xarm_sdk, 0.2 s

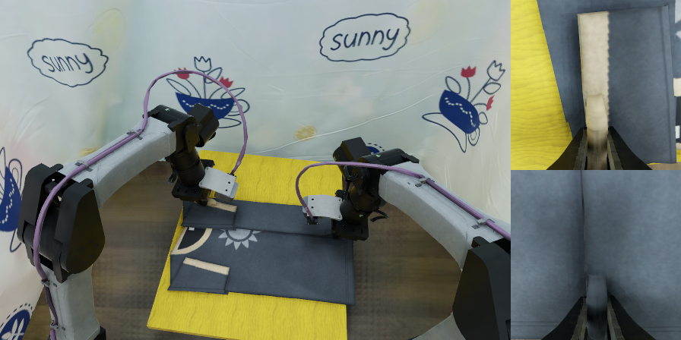R 268 -187 124, 1 16 -99, 99 -11 -1, 12. L 336 120 134, -4 -15 -99, -98 20 1, 11. Camera -82 -17 807, 60 2 -80, 4 -100 0
right.set_servo_cartesian([268.0, -187.0, 124.4, -179.4, -9.3, 83.4])
right.set_gripper_position(110)
left.set_servo_cartesian([336.4, 119.8, 134.2, 179.6, -8.9, -101.6])
left.set_gripper_position(107)

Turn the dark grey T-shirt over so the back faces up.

right.set_servo_cartesian([285.0, -186.2, 177.5, -183.3, -9.7, 84.4])
right.set_gripper_position(0)
left.set_servo_cartesian([349.9, 117.7, 188.3, 184.5, -6.0, -101.2])
left.set_gripper_position(0)
